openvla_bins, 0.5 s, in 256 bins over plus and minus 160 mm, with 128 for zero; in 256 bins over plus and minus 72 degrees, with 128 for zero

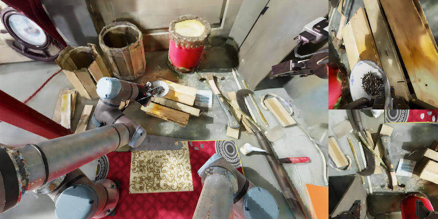R 377 -110 433, 3 -3 100, -100 1 3, 88. L -66 -83 750, 42 -4 91, -54 79 28, 10. Camera 764, -1 -45 -89

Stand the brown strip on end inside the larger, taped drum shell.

128 128 128 128 128 128 255 52 159 77 132 120 146 203
